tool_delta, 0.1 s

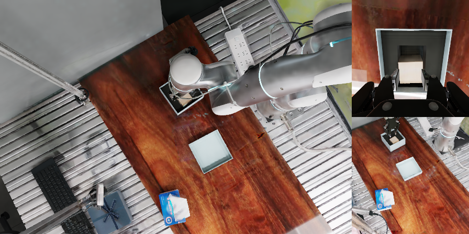R 23 1392 233, -1 100 0, 81 1 58, 40. Camera 1503, 0 100 9, 100 0 0

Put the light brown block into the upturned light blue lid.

R481501511498499496499
